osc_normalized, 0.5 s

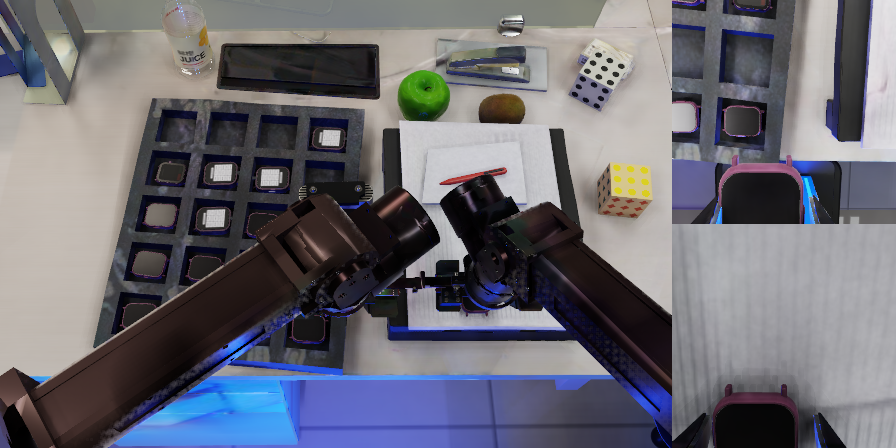R 309 -171 91, 18 0 -98, 0 -100 0, 49. L 275 1 195, 30 1 -95, 0 -100 -1, 38. Camera 1 0 914, 45 0 -90, 0 -100 -1

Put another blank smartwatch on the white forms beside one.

[0.072, -0.167, 0.195, 0.064, -0.136, 0.003, -0.12, 0.039, -0.125, -0.081, -0.003, -0.001, 0.001, 0.36]
